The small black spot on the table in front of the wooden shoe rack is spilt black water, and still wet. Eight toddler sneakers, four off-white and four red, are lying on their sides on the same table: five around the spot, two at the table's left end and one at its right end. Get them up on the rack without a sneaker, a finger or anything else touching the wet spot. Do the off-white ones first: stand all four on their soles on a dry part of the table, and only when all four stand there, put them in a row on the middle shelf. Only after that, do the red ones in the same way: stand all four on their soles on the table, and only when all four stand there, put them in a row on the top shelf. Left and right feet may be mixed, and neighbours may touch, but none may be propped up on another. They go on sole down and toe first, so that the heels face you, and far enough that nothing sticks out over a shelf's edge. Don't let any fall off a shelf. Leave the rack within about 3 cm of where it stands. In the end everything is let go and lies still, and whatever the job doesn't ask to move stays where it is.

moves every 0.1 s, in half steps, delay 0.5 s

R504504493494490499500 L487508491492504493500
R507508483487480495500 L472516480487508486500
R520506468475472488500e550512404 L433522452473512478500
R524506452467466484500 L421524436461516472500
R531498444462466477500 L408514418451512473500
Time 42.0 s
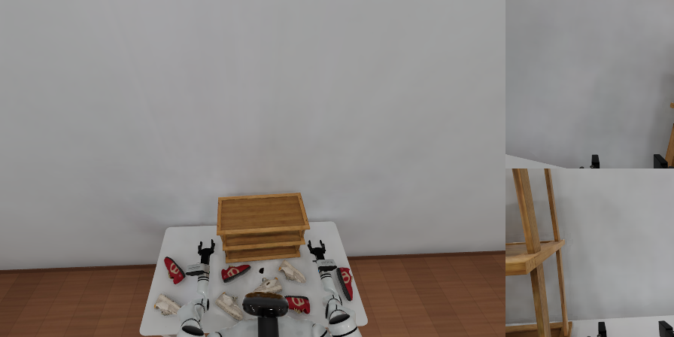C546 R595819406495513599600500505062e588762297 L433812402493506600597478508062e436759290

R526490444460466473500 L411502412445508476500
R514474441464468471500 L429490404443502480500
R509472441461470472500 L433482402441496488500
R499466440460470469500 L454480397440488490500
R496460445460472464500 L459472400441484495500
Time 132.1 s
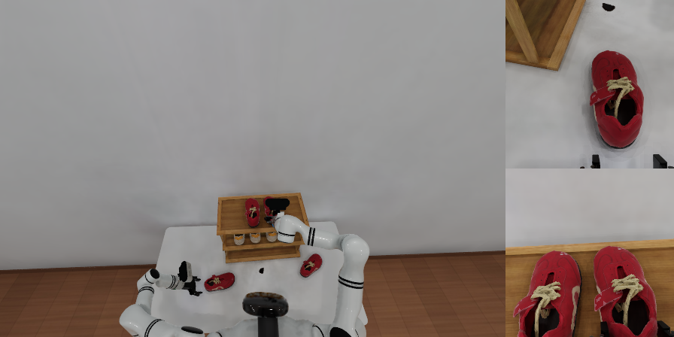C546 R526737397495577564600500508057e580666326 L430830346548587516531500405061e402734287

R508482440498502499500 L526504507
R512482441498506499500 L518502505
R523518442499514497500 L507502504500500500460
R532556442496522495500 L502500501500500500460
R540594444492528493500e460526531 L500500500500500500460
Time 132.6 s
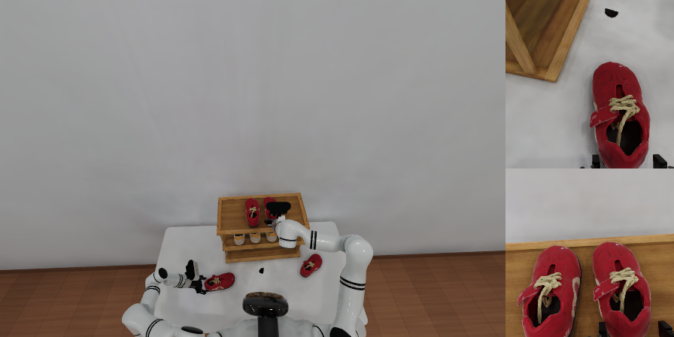C546 R527736389494577564600501508061e581664325 L438833348547587516532500405061e403735288

R541614450494532494500e451546544 L500500500500500500460
R547630453492532493500 L498500499500500500460
R545632459492530493500
R544632465494530494500
R543634467496532495500e463618550
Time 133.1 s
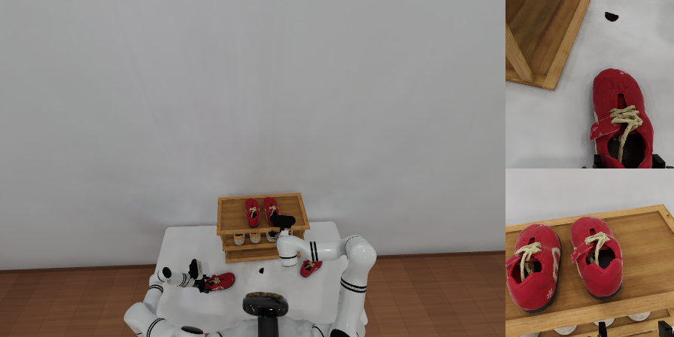C546 R534744375506578562599501489061e577664324 L441833349548586516532500405058e404736289

R543634467497532496500e476638544
R551640462496534498500
R549636461497534496500
R545632463499532497500e496638500
R544630462503530499500e510642490
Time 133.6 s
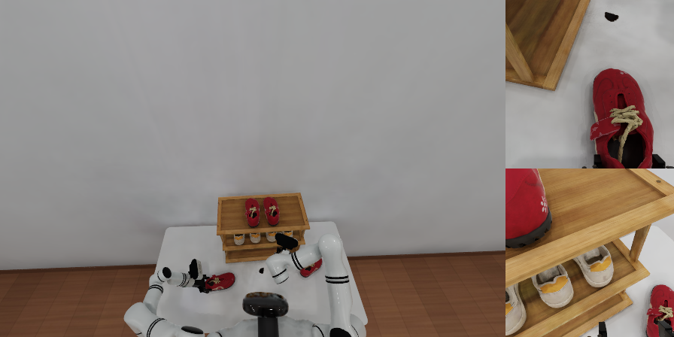C546 R546776368527579555590499457061e565682334 L441833349548586516532500405058e404736289

R554630456501534498500
R544612470498524499500
R536592488500516500500e524584472
R530562500502508501500e531566476
R527542497
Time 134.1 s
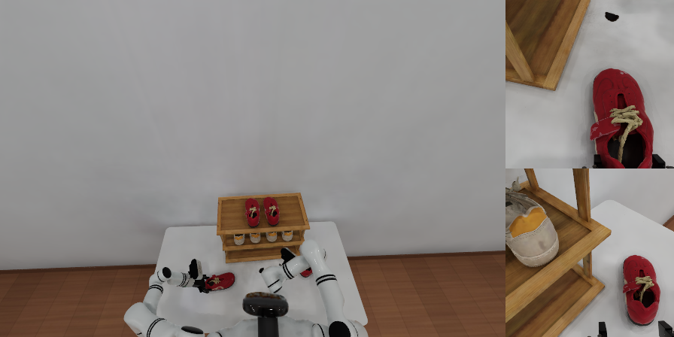C546 R558809362544577547573500432061e562713338 L440833349548586516532500405058e404736289

R513520498
R503506499e506512494
hold
R502502496
hold
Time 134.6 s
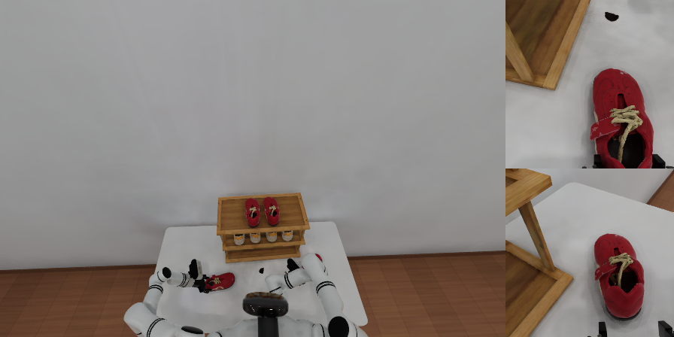C546 R567829360549577542564501423061e566732333 L440833349548586516532500405058e404736289

hold
hold
R509502505 L500486500
R518504512498496499500 L498472499
R531506522 L482444504499492502490
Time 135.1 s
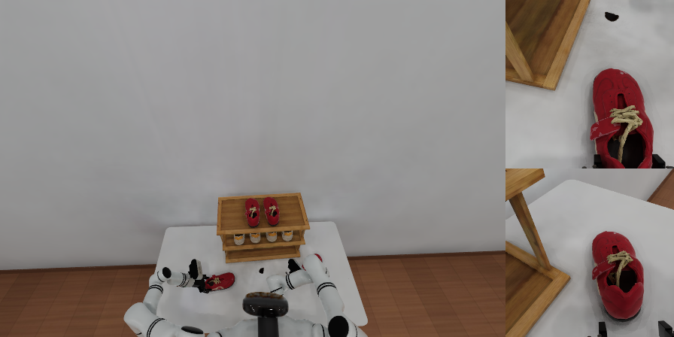C546 R568830360549577541564501423061e568734332 L440833349548586516532500405058e403734288

R537506527e549518490 L465420506498484504490
R535506528e550524484 L442398509499474506490
R540510518 L431386510496468507490
R527508513 L429378518495464509490
R517504511 L435372526497462510490
R509502505500500500460e521522482 L450368537500462509490
R505500503500500500460e523528479 L463368542501462507490
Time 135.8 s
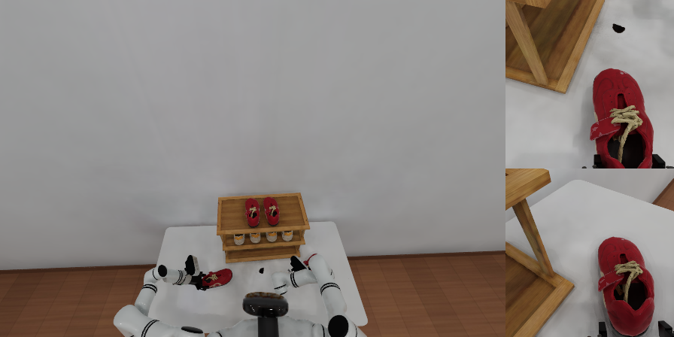C546 R573831365548577542566500425061e574736332 L435817349545587519543498410058e398724284

R508504493500502500460 L484364553503464506490
R503502495500500500460 L498364558504464505490
R499500497500500500460 L514362562507466504490
Re509520484 L523364563509466505490
Re511524481 L539368562511466504490
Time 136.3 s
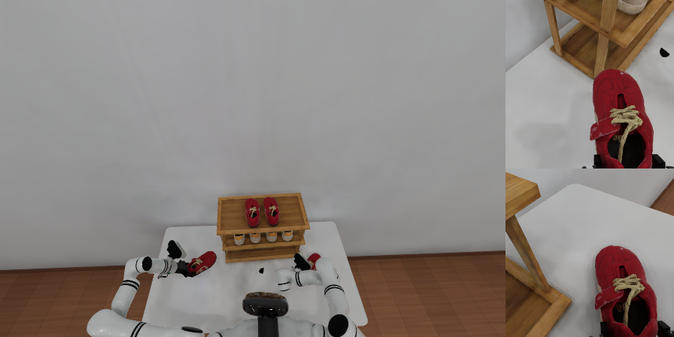C546 R577832368548577542565500424057e579739329 L422785356531590530573498432058e393701280

R506504494 L550370562511468504490
R502502496 L574380561511472501490
L592390562512472500490
L617418557510478499490
Re504514489 L634440555510480499490
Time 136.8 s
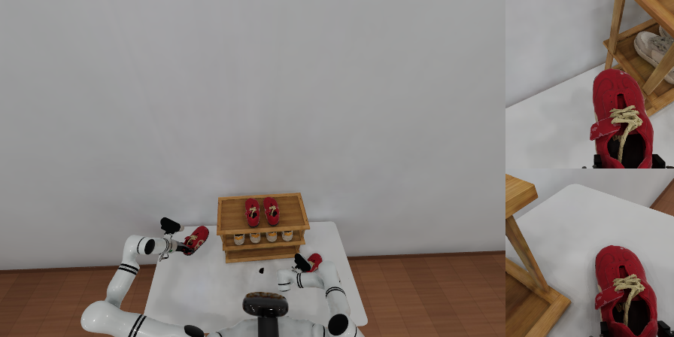C546 R577832368548577542566500424057e581742327 L425752371515590541593500464058e398683287

Re505516487 L647472549505484498490
R503502495 L652492543503486499490
L639516533500488500490
L627528527500492500490
L583536516500494500490
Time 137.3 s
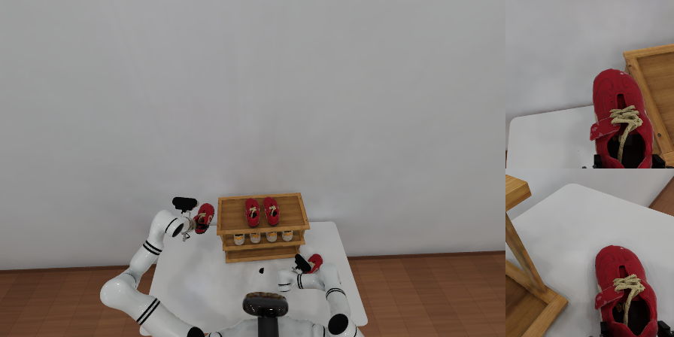C546 R577832368548577542566500425057e582743325 L446730385502587549600501495058e413675305

L551536507
L519526506
L511516501
Re502508492 L501508503
Re502508492 L501504503
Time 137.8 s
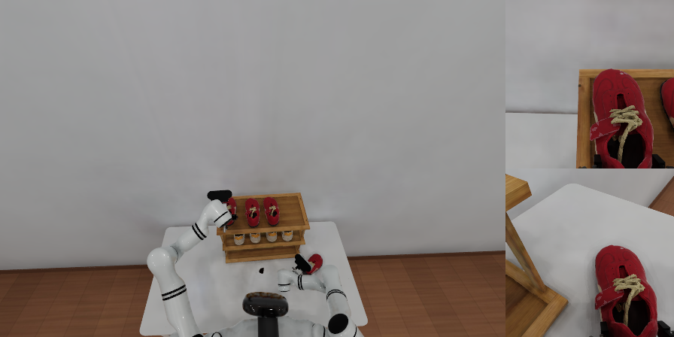C546 R577832367549577542565500424057e583745324 L476734392496587550600500508058e434675322

hold
hold
hold
hold
hold
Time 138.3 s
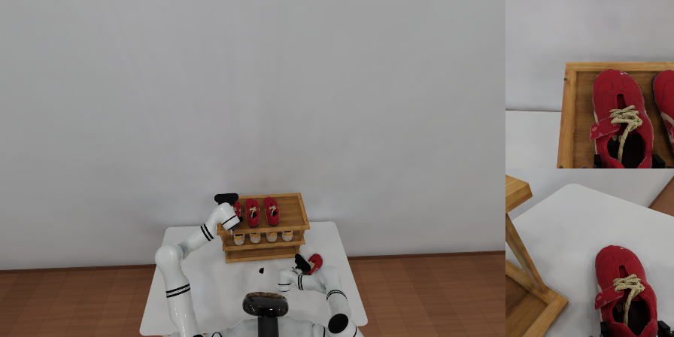C546 R577832367549577542565500424057e583746323 L478738393496587550600500508058e438677324

hold
R501486503 L500498500500500500514
R501472503
R511440506501496498490 L501498494
R518414510499492497490 L502496488
R530386516497488496490 L502492467
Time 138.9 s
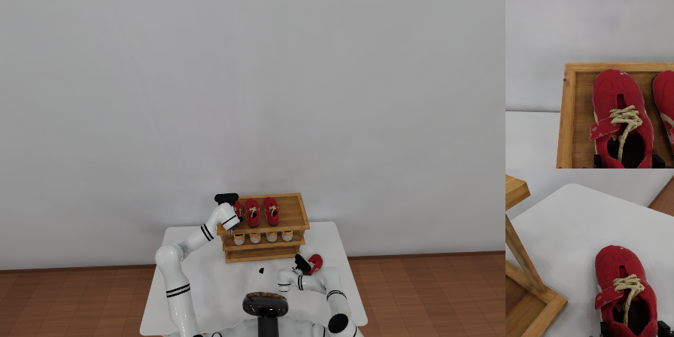C546 R577832367549577542565500424057e584745324 L478738393496586550600500508058e438677324

R537370520498484495490 L505488450
R542360523501482494490 L497476443499498502500
R539358521501482494490 L490466440
R538356523501482494490e551382512 L459460441500490500500
R535356524503480495490e550370500 L427462446500480500500
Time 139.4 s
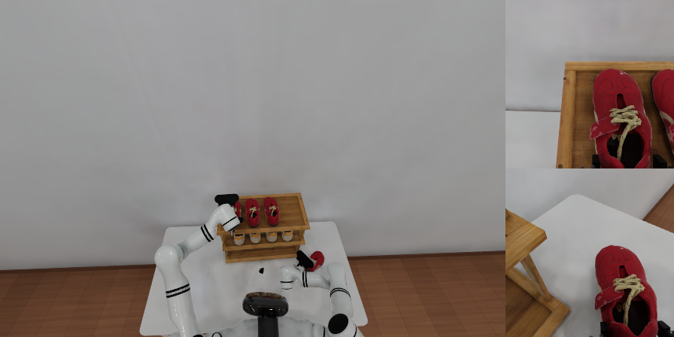C546 R579816367546578542570498428057e590737327 L479738390496586550600500508061e436675323

R530350528506480494490 L388476459500470500500
R527352526506480494490 L370492467500464500500
R517352528507480495490 L358502476499460502500
R511354529509480496490 L364506482499462502500
R490360535508476498490e520402452 L393506487500468500500
